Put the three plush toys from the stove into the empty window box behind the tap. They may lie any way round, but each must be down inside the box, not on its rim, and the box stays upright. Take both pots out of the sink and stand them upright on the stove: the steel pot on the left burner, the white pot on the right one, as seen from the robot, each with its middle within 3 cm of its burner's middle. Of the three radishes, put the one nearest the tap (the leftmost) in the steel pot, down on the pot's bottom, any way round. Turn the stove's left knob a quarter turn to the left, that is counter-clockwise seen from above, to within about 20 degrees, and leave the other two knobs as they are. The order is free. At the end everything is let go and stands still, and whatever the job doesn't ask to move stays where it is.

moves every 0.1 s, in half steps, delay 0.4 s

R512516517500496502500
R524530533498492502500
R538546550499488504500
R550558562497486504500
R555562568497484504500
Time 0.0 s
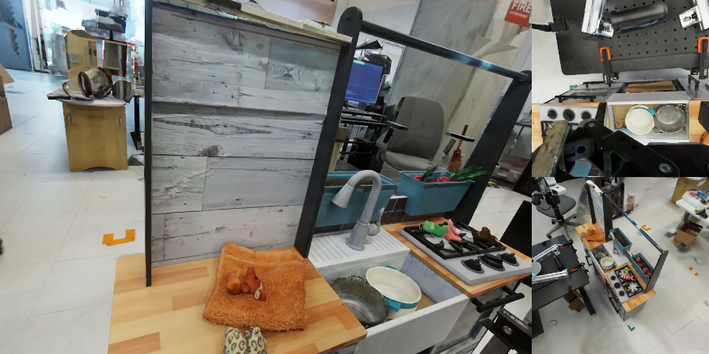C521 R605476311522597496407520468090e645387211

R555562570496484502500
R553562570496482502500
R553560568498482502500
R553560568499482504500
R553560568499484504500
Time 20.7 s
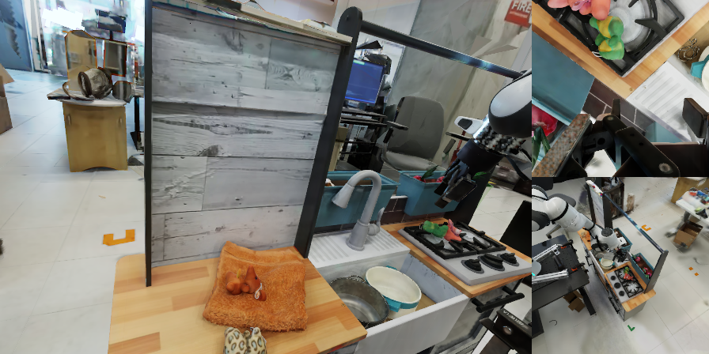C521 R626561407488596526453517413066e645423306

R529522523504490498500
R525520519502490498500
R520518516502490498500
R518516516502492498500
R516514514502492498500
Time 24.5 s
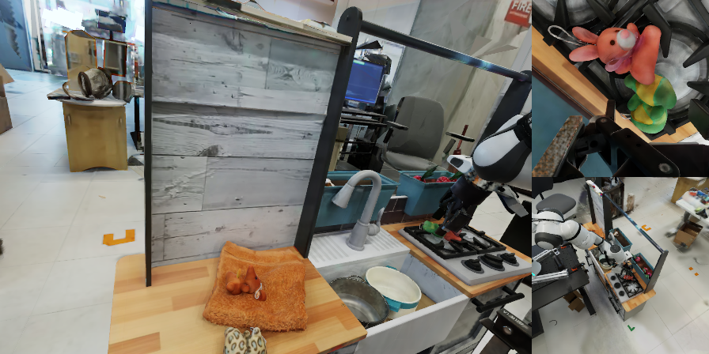C521 R640585416491596525460519410075e651448315

R491500507502498500460
R491500507502498500460
R491500507502498500460
R491500505502498500464
R493500505502498500464
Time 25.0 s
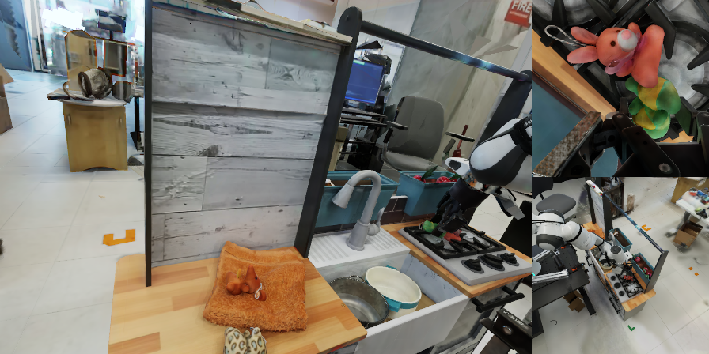C521 R640587417490596525460519410047e651450315

R493500505502498500464
R493500505
R493500505
R493500505
R495502505
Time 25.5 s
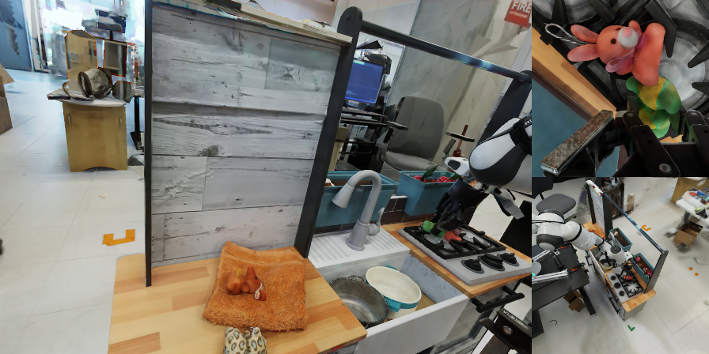C521 R640587417490596525460519410036e650450315

R495502505
R497502504
R499502504
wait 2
R503480494
R506460483
R501434472500504504490
R493410461499506506490
R478394454497512510490
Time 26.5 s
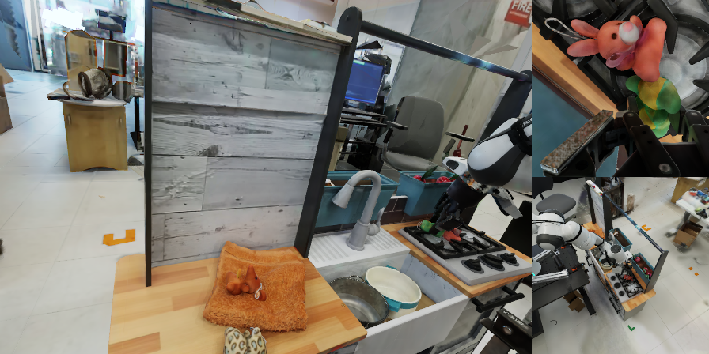C521 R639587418490596525461520410036e650450315

R464388452494518515490
R452388452494522517490
R446394450492524519490
R443398449490524519490
R446402450490526519490
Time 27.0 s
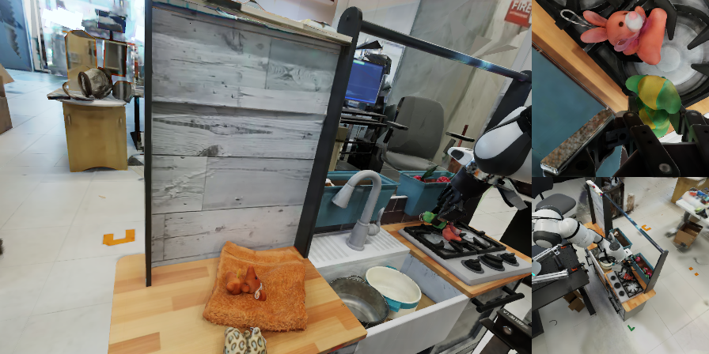C521 R637578418489595528459521411036e651443313

R444406453488526520490
R442410453488526520490
R434416458486526520490
R431422462486526520490
R425432467486526520490
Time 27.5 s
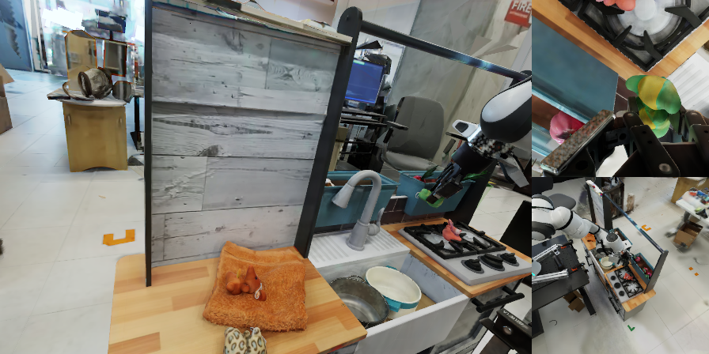C521 R626562417482594530447517417036e650431309

R420440474488526518490
R415452480488524518490
R409462485486524518490
R408470489486524518490
R409474497486524518490
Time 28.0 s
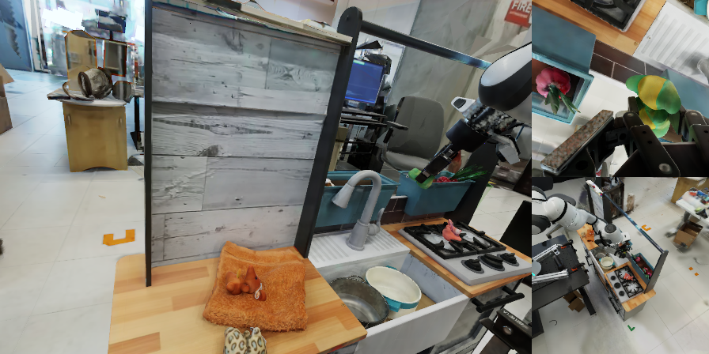C521 R613549417475592531434507425036e647423306

R407480499486524518490
R405488500486524520490
R403498496486524520490
R402506492486524520490
R404512486488524520490
